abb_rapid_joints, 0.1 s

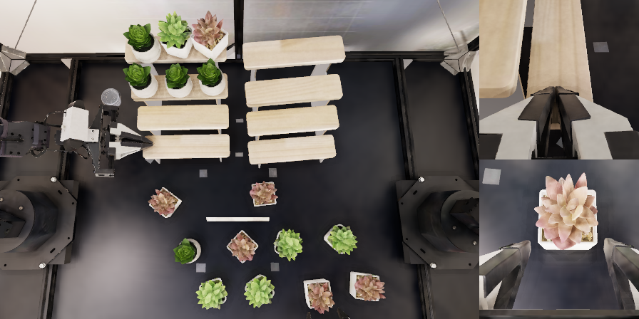R joints 51 30 8 -30 88 147, -190 -177 61, 70 8 -71, 10 -99 -1, 57. L joints 68 13 67 -109 63 170, 171 205 65, 3 -92 -39, -100 -3 -1, 0. Camera -4 -4 713, 21 0 -98, 0 -100 0
T_ROB_R: MoveAbsJ [50.6,29.6,8.4,-30.2,87.5,146.7], vmax, fine, tool0;
T_ROB_R: g_MoveTo 57.2;
T_ROB_L: MoveAbsJ [68.0,13.1,67.0,-109.0,63.5,170.2], vmax, fine, tool0;
T_ROB_L: g_MoveTo 0.0;

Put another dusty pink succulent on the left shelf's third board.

T_ROB_R: MoveAbsJ [49.9,29.8,9.2,-30.2,87.2,146.7], vmax, fine, tool0;
T_ROB_R: g_MoveTo 58.2;
T_ROB_L: MoveAbsJ [67.9,13.9,67.4,-108.8,62.4,170.0], vmax, fine, tool0;
